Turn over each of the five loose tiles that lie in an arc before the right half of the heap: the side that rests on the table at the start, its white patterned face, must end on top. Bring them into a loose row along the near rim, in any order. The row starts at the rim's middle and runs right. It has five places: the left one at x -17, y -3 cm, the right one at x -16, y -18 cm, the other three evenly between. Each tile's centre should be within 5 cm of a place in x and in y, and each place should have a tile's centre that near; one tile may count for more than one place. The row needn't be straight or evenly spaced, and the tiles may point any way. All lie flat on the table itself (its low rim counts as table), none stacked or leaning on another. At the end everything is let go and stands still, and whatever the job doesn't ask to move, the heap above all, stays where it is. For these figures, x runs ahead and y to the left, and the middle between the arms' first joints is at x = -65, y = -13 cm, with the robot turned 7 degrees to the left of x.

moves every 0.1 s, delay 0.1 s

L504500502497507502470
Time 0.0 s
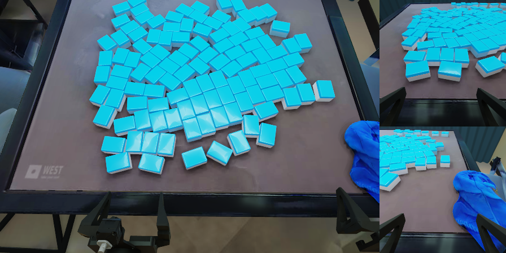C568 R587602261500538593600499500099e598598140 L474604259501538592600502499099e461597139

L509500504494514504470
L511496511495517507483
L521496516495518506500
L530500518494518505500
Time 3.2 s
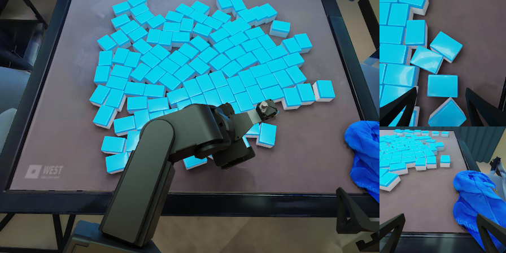C568 R587602261500538593600499500099e598598140 L529606288554582520534501406068e462566215

L505502498
L505503497
L504502498
L502501499
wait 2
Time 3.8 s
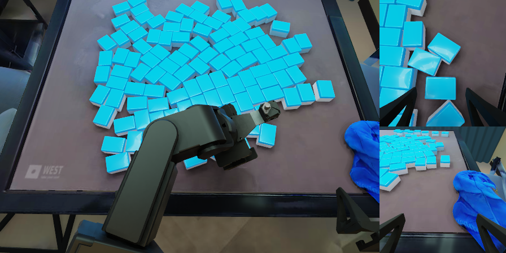C568 R587602261500538593600499500099e598598140 L530607288554582520533501406068e463566216

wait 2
L501507500
L502513500
L501515499498501500500
L500512499
L499509501
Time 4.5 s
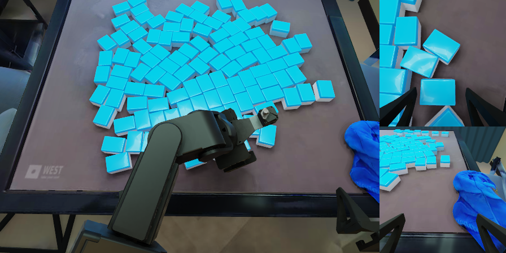C568 R587602261500538593600499500099e598598140 L531612287555581518532500405068e463566216

L500505503
L501504503
L500504503
L500504502501501500500
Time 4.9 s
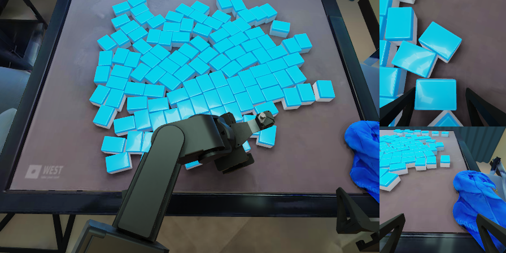C568 R587602261500538593600499500099e598598140 L531615287555582518532499405068e464566216

L500502502
L499499502
L499497503
L499497503
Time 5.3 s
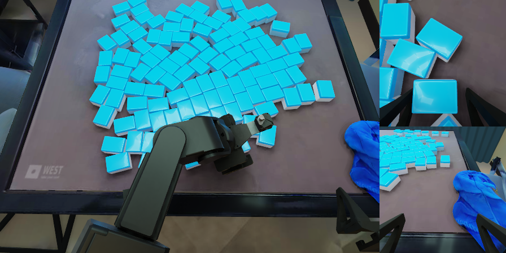C568 R587602261500538593600499500099e598598140 L531617287555581518531500405068e464565217

L499497503
L499497503
L500497502
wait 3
R500500500500500500466 L500499500500500500472
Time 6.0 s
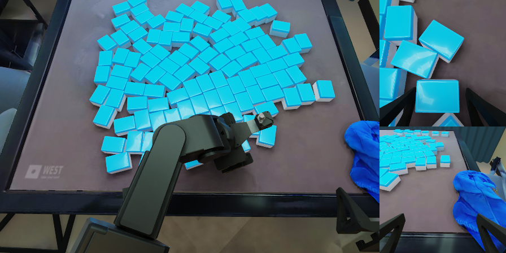C568 R587602261500538593600499500099e598598140 L531616288555581518531500405068e464565217

R500500500500500500466 L500499500500500500472
R500500500500500500481 L500500500500500500485
L500500500500500500492
L500499501500500500492
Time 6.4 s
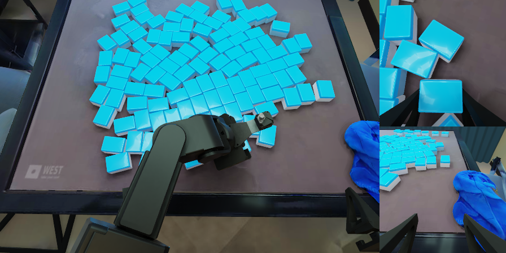C568 R587602261500538593600499500064e598598140 L531616288555582518531500405050e464565217

L500499501500500500492
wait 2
R498499500502497501500 L501488501
R497498501504495502500 L501477500
R495496501506491502500 L504470501500499496490
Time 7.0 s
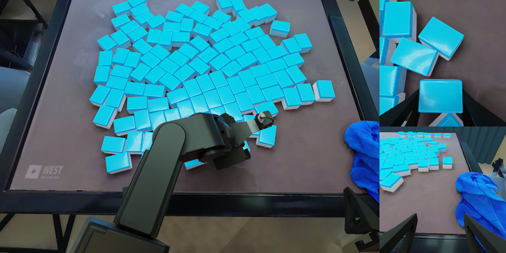C568 R586601261497535593600501503064e599598140 L530615287553583517531499405050e464565217

R492497501508487503500 L504468501499497492490
R491499501508486503500 L501479498494495489490
R490501502507486503500 L501486496491494485490
R485497503508485504500 L498493493488492484490
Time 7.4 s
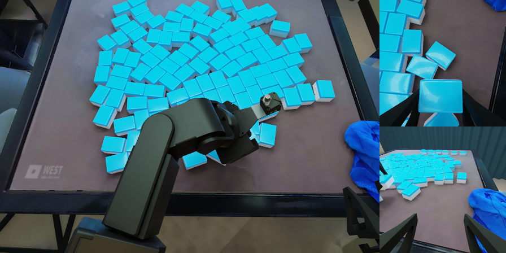C568 R581596262477520595597504522064e606596141 L532602288562577515534490406050e464566216

R481494505508485503500 L497494492487492484490
R479489509509485503500 L498492491488492485490
R477487509510485504500 L499488492488492485490
R477488509509485504500 L501483490490493484490
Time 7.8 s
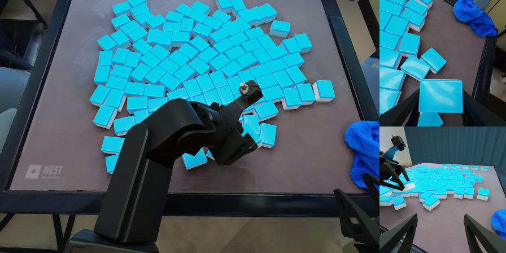C568 R572590263455504589589505544064e612594146 L532598285576564509539466414050e464571212

R476489509508485504500 L501480491490493484490
R476487510509486504500 L500478490490493484490
R475486510509485504500 L500477490490492484490
R475488509509485503500 L500476489491492484490e493513482
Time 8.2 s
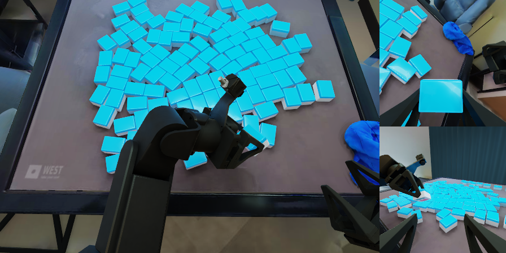C568 R561583266437487576577502564064e616592156 L532590282588547508537443426050e465577206

R476488510509486503500 L500476489491493483490e490511483
R476490510508486503500 L495482488492495488490
R477490510509485503500 L494482489490493486490
R479491510509485502500 L495481489490492485490
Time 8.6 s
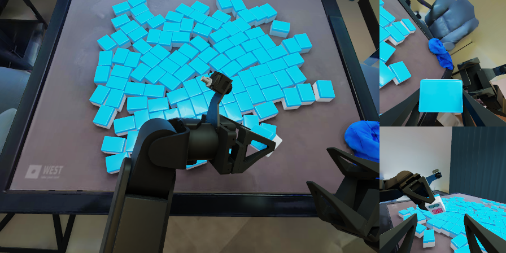C568 R550575267423470557561495579064e616589170 L533580279596527512528425441050e464581200

R480493510508486502500 L498478489491493484490e498512481
R482494509509486503500 L500478490492493483490e497510482
R483496508508486503500 L497486490492494488490
R485497509508486502500 L496490490490494486490
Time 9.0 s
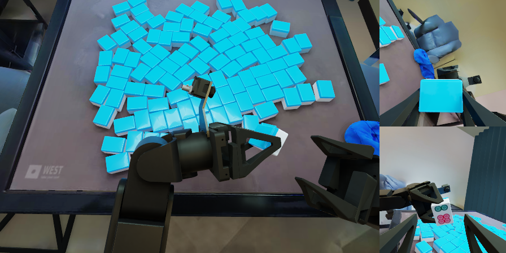C568 R543569269416458533543484589064e616583185 L532572276598506520515412456050e466586193

R485497507509485503500 L497490493490493484490
R483501508505490501500 L499491495491493485490
R481504509501495499500 L498494496493494488490e506508485
R482505504501496500500 L496496497494495491490e501506488
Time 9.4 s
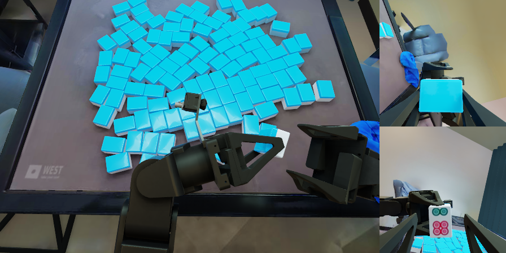C568 R538566271414451513528475593064e614575199 L532568275595490528499405470050e470590186

R487505503 L497500496496497496490
R490501505 L497499496499499498490
R491501504 L498500497
R490502503 L498500498
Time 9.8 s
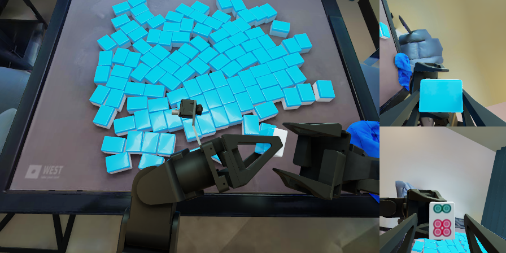C568 R534567272414451511526474593064e611574202 L532568274594486532495403475050e470591184

R489502503 L498500498
R490501503 L498500498e491499499
R490501503 L499500498e490499499
R493501502 L499504498
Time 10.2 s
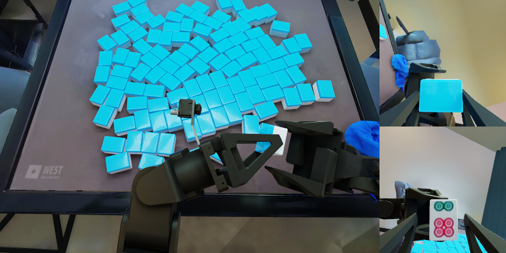C568 R531567273414450511526475593064e609574203 L532567274593484532492404475050e470591184

R496502502 L499502499
R498502501
R497502501
R498501501
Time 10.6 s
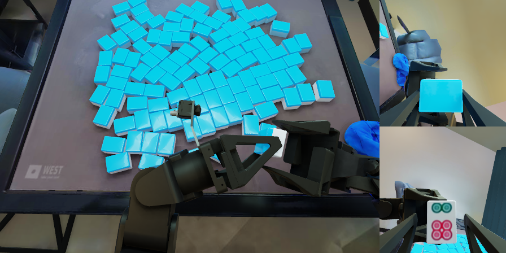C568 R530567273414450511526475593064e608574204 L531568274594485532493403475050e469591184

R498501501
R498501501
R498501501
hold
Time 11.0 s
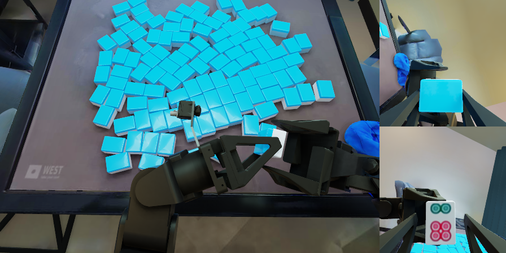C568 R530567273414451510526475593064e608574204 L531568274594485532494403475050e468591184

hold
hold
hold
R500500500500500500461
R500500500500500500461
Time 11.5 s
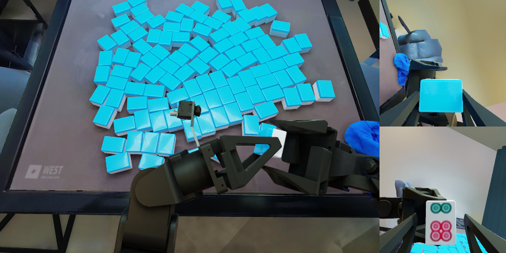C568 R529567273414451510526475593057e608574204 L531568274594486532494403475050e468591184

R500500500500500500476
R500500500500499500492
R500500500500499500492
R500501500500500499492
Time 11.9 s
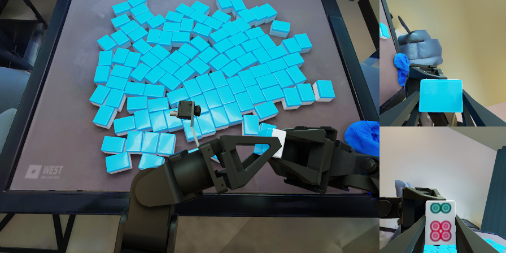C568 R529567273413451510525474593035e608574204 L531568274593485532494403475050e468591184

hold
hold
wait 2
L500500500500500499531
L500500500500500499531
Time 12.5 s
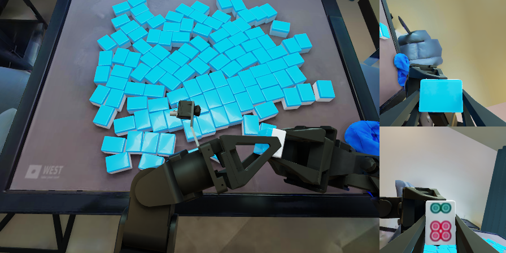C568 R529567273413451510525474593035e608574205 L531568274593485532493404475054e468591184

L500502500500500500522
hold
hold
hold
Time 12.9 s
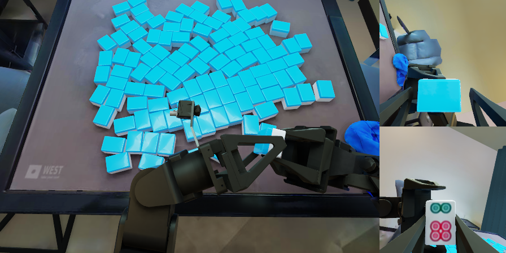C568 R529567273413451510525474593035e608574205 L531567274593485532493404474079e468591184

hold
R500500500499500496490 L490501503
R500500500497500492490 L481501506
R503498499497500487490 L474502509503497501500
R506497500498500484490 L471501511507495502500
R509500499498500484490 L480500509512494503500
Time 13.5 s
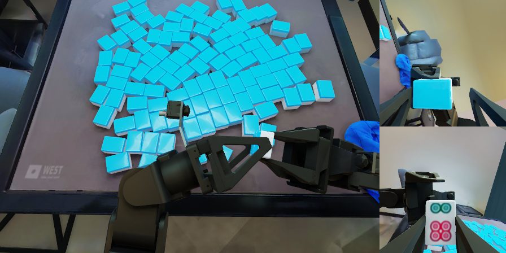C568 R528571273406469512520476595035e610573204 L526568274593484532494405471079e465591184

R510503500497501483490 L486499508516492504500
R512506500497500483490 L487500508517492504500
R513508500497500484490 L484501507517492504500
R514511503497501483490 L481503509516491504500
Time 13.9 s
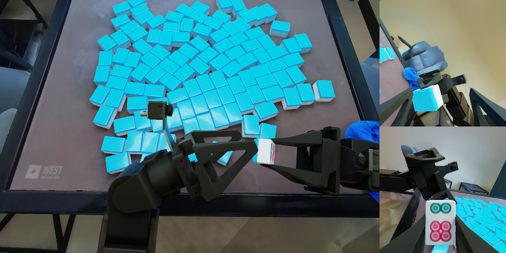C568 R531578272401497513513479597035e614572203 L521567275591480536502415447079e464591183

R515509503498500483490 L479501509516492504500
R515510503498500483490 L478500510516492504500
R516513503497500482490 L477499512517491504500
R515516502496500482490 L476499512517491503500
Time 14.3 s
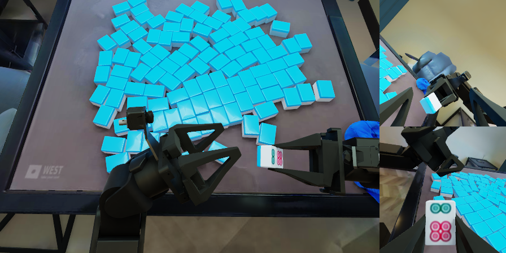C568 R536586272404526512508483598035e618569204 L515568276588475539513433427079e462590184

R515517503496500482490e510484509 L476500512517492503500
R514520502496500482490e510482511 L475500512516492503500
R517525502495500480490 L475499512516491503500
R515521501494500481490 L475498511517491503500
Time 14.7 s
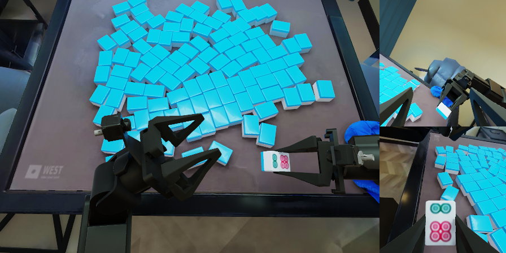C568 R541595272415551510503487599035e620565207 L508568278586469541525456414079e461588187

R513518502494500481490 L475496512517491501500
R510514503495500481490 L478493513517491500500
R508512502495500481490 L481490512517492498500e509493516
R503514501495500484490e494486515 L483486511516492495500e492493509
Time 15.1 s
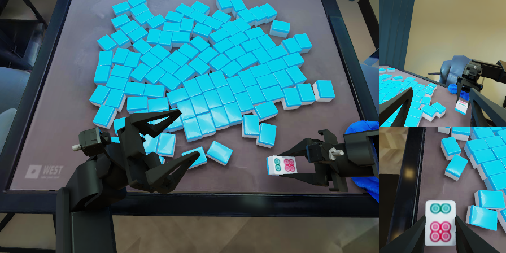C568 R548603272434575505501495600035e620561210 L500570281584465541537482409079e463586192

R499516501496499488490e491488514 L482490504514494502500
R499516500497499490490 L485487503513495504500
R500511502498500493490 L496493500509498504500
R499508502499500497490 L500497499507499503500e475493499
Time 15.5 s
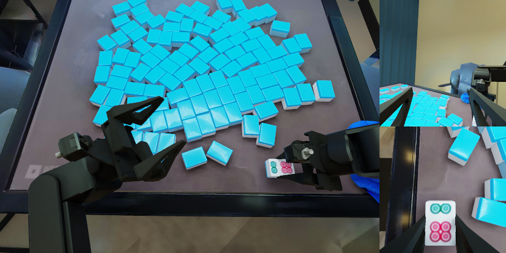C568 R549609271448585500500499600035e618558214 L494567283580456542545497411079e457584193

R499506503 L500500499507498503500e475493498
R499507502 L498504496506500505500
R499508501 L498502498505499504500
R498509500 L500499500506499503500
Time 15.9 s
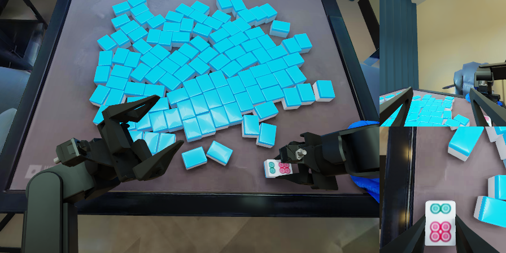C568 R549612272449586501500499600035e616558215 L494567284579454540548506412079e450581193

R499510500 L498497499507498502500
R499508499 L498498500504499502500
R499505499 L500498499
R499503499
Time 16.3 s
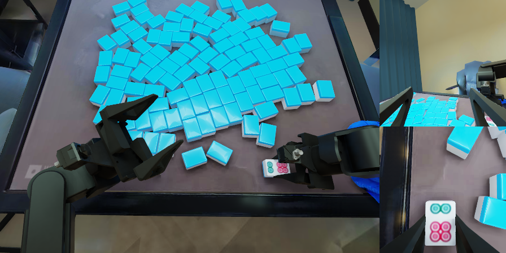C568 R549614273449586501500499600035e616558215 L493567284579453539549512414079e448581193

R499503499
R499503499 L500498500
R499503499
R499502499 L499498500
L499498500
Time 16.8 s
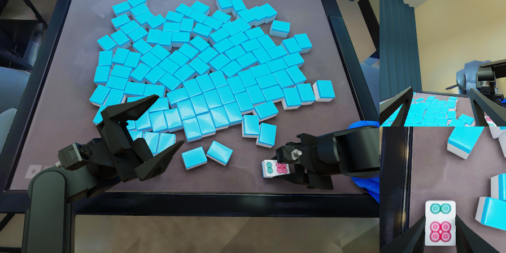C568 R548614272449586501500499600035e615558215 L493567284580453539549512414079e448581193

L499498500
hold
hold
hold
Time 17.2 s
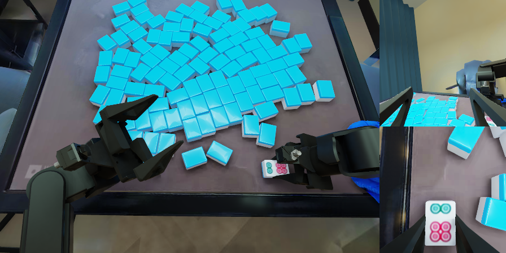C568 R548614272449586501500500600035e615558215 L493567283580453538549513414079e448580193

hold
R500500500500500500521
R500500500500500500521
R500500500500500500515
hold
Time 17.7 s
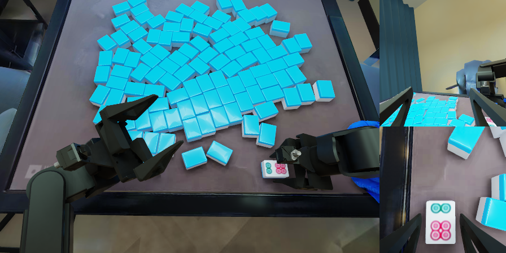C568 R548614272449586500500500600053e615558215 L493567283580453538549513414079e448580193

hold
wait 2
R500489503
R499477505
R488471510501505503500
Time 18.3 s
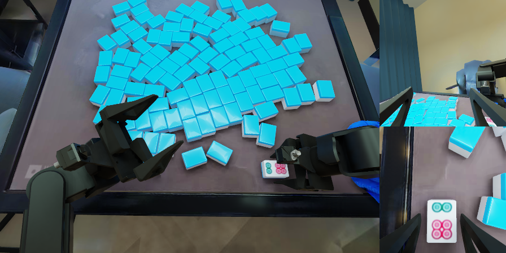C568 R549614272450587499501501600054e615558215 L493567283580453538549513414079e448580193

R479470515503509504500
R466479510504510506500
R457487507504511508500
R459495500502510507500
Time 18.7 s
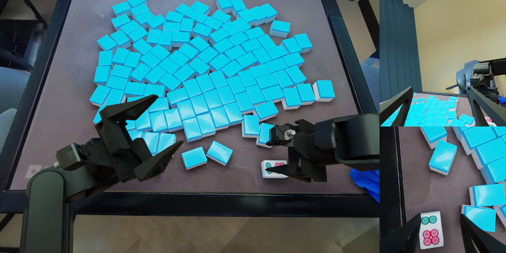C568 R541606278448585509516500599054e613559216 L493567283580453538549513414079e448580193

R464499499501510506500
R468495503502509506500
R471493504503508505500
R476494503502506504500
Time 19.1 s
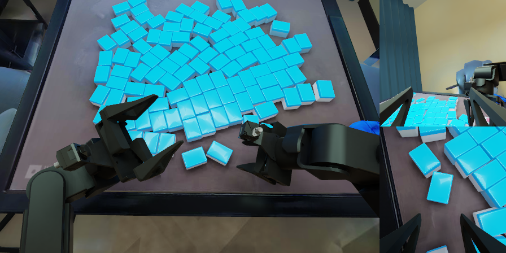C568 R528608279446582518532500595054e606566213 L493567283580453538549513414079e448580193

R485495499501503504500
R490497501502506504500
R491498503502508504500
R487498498501506505500
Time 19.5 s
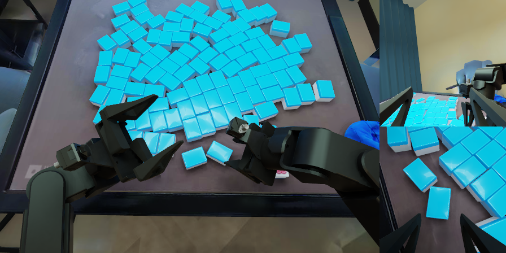C568 R523608281446580524540500591054e602569212 L493567283580453538549513414079e448580193

R487496499502505505500
R491495501502505504500
R494496501501505503500
R495497500501502502500
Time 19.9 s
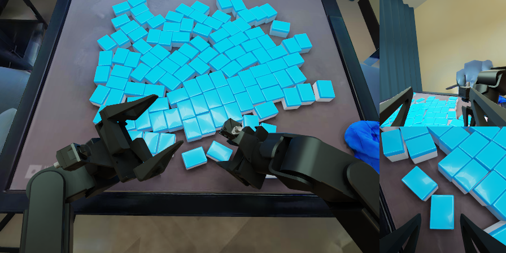C568 R520610281445578529548501588054e599572210 L493567283580453538549513414079e448580193

R497499499
hold
hold
hold
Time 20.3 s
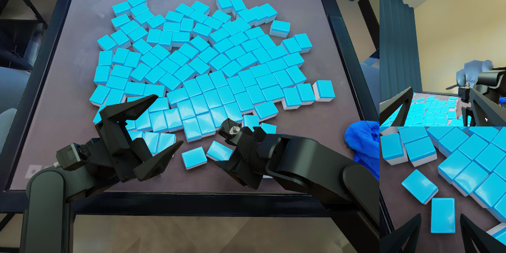C568 R518610281445578530549500587054e598573209 L493567283580453538549513414079e448580193

hold
hold
R500498501
R500498501
hold
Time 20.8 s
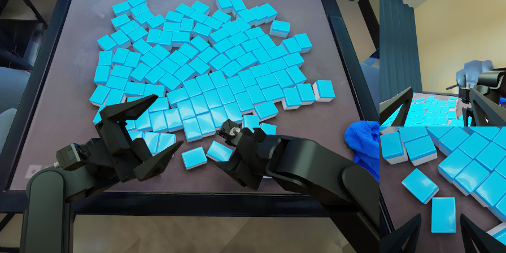C568 R519610281445577530549501587054e598573209 L493567283580453538549513414079e448580193

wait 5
R500505501
R500509502
R500513501
R500515500
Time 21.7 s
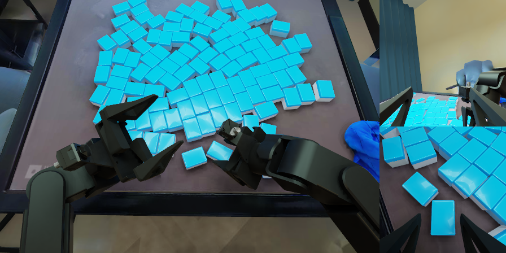C568 R518609281443576532548500587054e598573209 L493567283580453538549513414079e448580193

R501515500
R501515500
R500515500
R500514499498499499500
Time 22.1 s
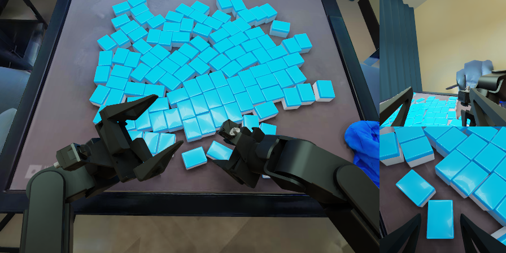C568 R518612282443575532549500587054e598573209 L493567283580453538549513414079e448580193

R499510498
R501508500
R501506500
R501505500
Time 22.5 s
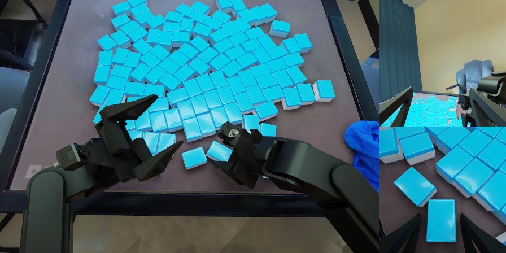C568 R518614282442575531549501587054e597573209 L493567283580453538549513414079e448580193

R500505500
R500505500
R500504500
hold
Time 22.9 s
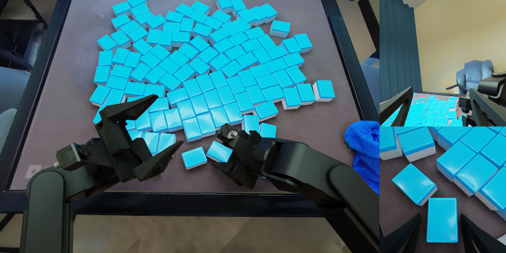C568 R518616281443576530548501587054e597573209 L493567283580453538549513414079e448580193

hold
hold
R500498501
hold
hold
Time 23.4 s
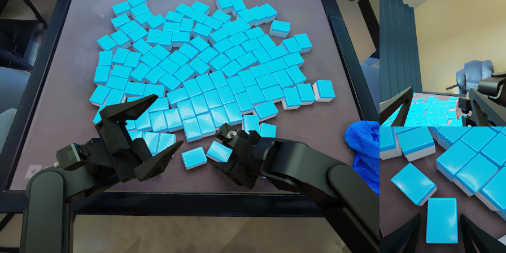C568 R518616282443577530548501588054e597573210 L493567283580453538549513414079e448580193

hold
R500499500500500500472
R500499500500500500472
R500499500501500500485
R500500500500500500492
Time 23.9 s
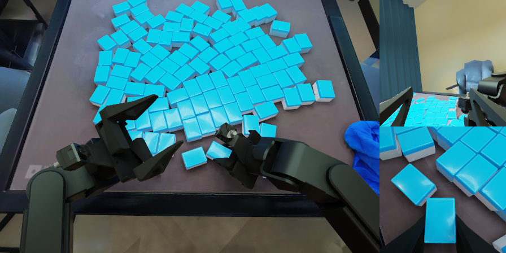C568 R518616282443576530548501588035e597573210 L493567283580453538549513414079e448580193

R500500499500500500492
R500500500500500500492
R500488500 L501500500
R501477502 L503500499
R500469503499502505490 L505500498499502500500
R501464506497504510490 L508500497499504499500
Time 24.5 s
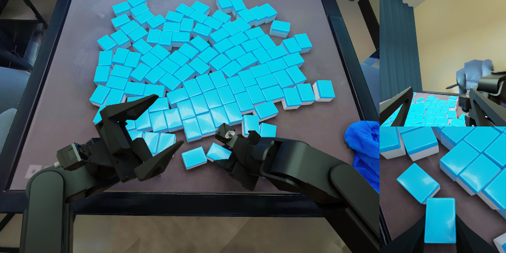C568 R517613280444578528548503588035e597573210 L493567283580454538549513414079e448580193

R504470505494506513490 L510500497499504498500
R506479503491508514490 L514501496498504498500
R508484500489509515490 L516501496498503499500
R508486496489509516490 L519501495498503498500e504502500
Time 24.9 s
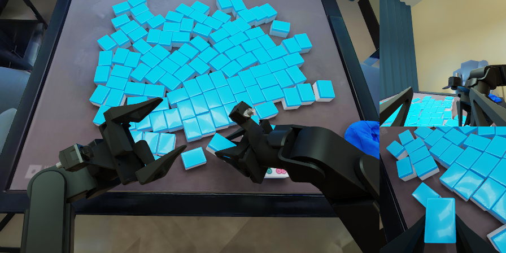C568 R518602282433570525553521582035e598574208 L495567282582455536545512412079e448580193

R507485494489508516490 L520498494499504497500e503501500
R507481494489508516490 L521506491498505501500
R508477496490509516490 L518505492498504499500
R507476494490508516490 L521502491498504498500
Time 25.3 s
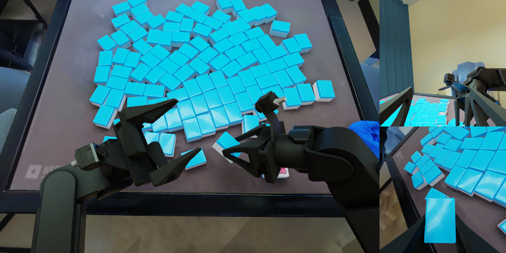C568 R521597280422559522555546569035e598578203 L501566280582454533542510410079e450581193

R506475493490508516490 L524501490498504497500
R505473493490508517490 L523500490499504497500
R505472492490507517490 L521501491498504498500e505503498
R507473493490508516490 L520500492498504498500e503502499
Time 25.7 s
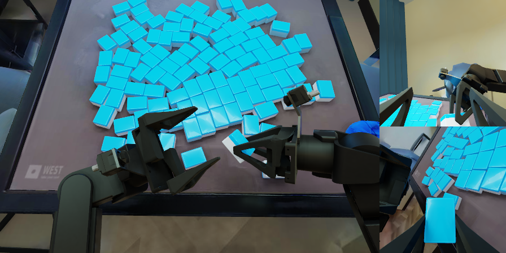C568 R523588278414545523550568553035e597583197 L508566278582452531538506408079e453583193

R507473493491508516490 L522504490499505500500
R506472492491508517490 L519504491498504499500
R506475493490508517490 L521503491498504498500
R506476493490508517490 L521500491498504497500
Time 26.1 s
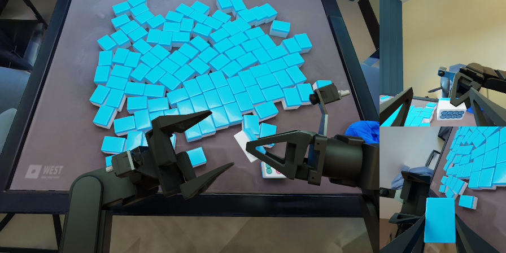C568 R526579276408530527538585535035e594587192 L513566275583452528534505406079e454583192

R507478494490508516490e495508486 L519501492498504498500e503501500
R507479494491508516490e496508486 L517501492499504498500e500499501
R507484495491508514490 L515505492499505500500
R507486495490508516490 L508502495498503499500
